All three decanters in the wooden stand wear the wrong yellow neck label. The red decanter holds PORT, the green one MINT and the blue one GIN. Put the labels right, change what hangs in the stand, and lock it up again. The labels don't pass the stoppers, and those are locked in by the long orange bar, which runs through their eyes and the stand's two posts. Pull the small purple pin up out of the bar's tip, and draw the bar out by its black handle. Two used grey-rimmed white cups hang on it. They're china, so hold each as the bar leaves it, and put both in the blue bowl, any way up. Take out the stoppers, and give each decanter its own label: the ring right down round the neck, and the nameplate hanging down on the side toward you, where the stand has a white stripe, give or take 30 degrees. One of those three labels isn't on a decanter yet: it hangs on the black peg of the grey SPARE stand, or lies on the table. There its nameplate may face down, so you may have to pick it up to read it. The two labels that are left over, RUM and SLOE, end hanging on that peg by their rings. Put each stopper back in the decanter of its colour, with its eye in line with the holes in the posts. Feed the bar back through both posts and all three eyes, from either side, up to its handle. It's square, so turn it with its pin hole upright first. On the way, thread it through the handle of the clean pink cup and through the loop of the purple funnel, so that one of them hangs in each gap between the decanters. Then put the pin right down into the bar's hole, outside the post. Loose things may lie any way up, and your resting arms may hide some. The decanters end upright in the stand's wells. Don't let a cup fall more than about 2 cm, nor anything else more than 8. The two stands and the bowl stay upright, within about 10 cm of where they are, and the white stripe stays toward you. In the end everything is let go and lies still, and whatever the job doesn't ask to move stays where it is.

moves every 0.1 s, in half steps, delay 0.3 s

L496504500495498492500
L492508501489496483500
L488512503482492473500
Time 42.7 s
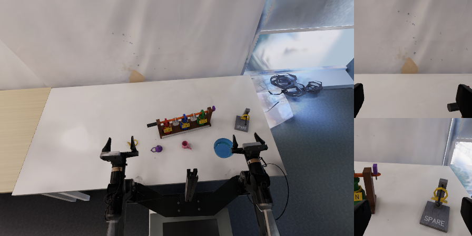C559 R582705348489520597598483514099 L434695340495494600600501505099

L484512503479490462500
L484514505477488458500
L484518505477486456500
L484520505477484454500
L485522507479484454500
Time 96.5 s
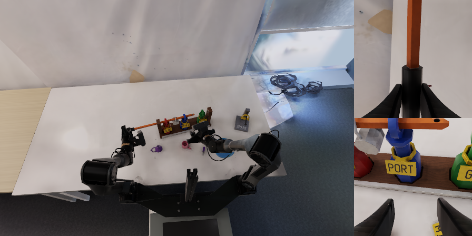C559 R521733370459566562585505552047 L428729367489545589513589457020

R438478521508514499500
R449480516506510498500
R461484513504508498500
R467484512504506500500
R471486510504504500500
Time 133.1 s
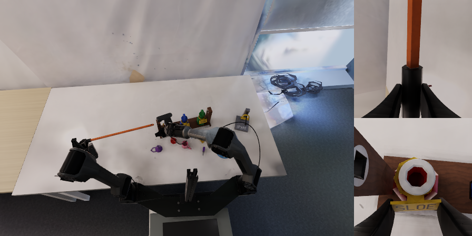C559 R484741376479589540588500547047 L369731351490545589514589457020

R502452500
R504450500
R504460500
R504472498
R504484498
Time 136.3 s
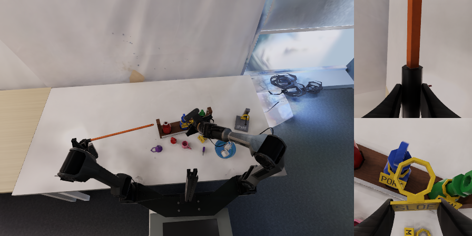C559 R522719377476580555572477566047 L369731351490545589514589457020

R562512497511484493500
R561512495511482493500
R567514493513482493500
R579518492517480491500
R559516492513484493500
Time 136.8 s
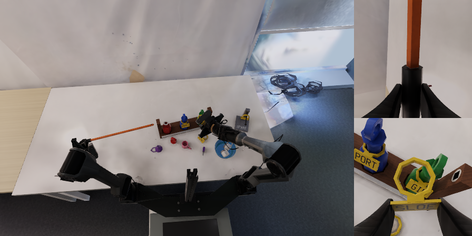C559 R537719377473576559564468570047 L369731351490545589514589457020

R557516490515486493500
R565514489517486491500
R577518488521486490500
R555516488517488491500
R555514490517490491500
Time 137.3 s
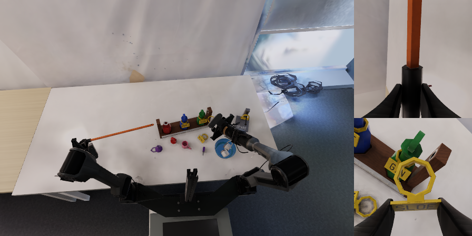C559 R551720376472572564556458572047 L369731351490545589514589457020

R565510491519492489500
R577514488523492486500
R551512486517490489500
R547512486517490489500
R557514488517490487500
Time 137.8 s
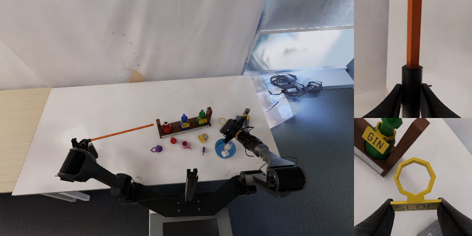C559 R567722375474565571548445568047 L369731351490545589514589457020

R571518487517490483500
R547516488513490489500
R545518491513488491500
R547520494513488493500
R553520494513488493500
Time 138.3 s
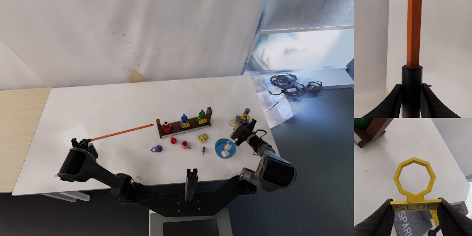C559 R582723373479557579538430561047 L369731351490545589514589457020

R544512497513490493500
R526504500510492497500
R520504504508492499500
R518506503506492500500
R516508503506494502500
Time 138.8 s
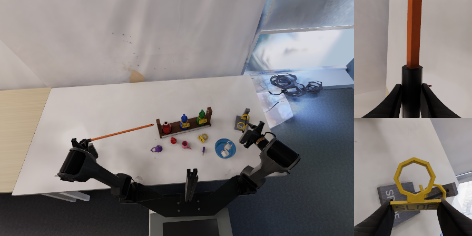C559 R593726372479553582529423557047 L369731351490545589514589457020

R512508503506494502500
R510506503506494504500
R510504503506494504500
R508504503506496504500
R508504501504496502500
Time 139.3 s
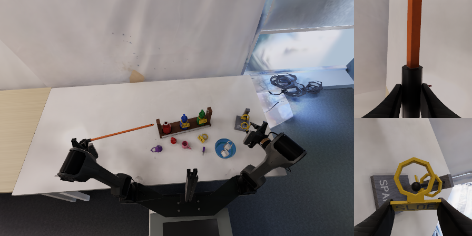C559 R598728373478551583524420555047 L369731351490545589514589457020

R502504500504496504500
R498502500504496504500
R492500499502498506500
R492500499502498506500
R492500499501498508500
